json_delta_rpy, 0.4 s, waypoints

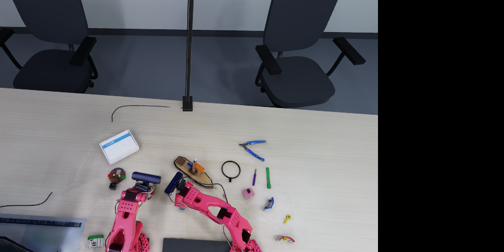R 128 32 21, 2 -1 -100, -11 -99 1, 17. L 157 174 90, 46 -4 -88, 56 -76 33, 11. Camera -105 24 878, 57 0 -82, 4 -100 3

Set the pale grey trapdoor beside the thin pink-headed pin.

{"right": {"position": {"x": 0.1, "y": 3.6, "z": -2.2}, "rotation": {"roll": 0.2, "pitch": -0.1, "yaw": 0.3}}, "left": {"position": {"x": -0.2, "y": -0.2, "z": -0.2}, "grip": 0.09}}
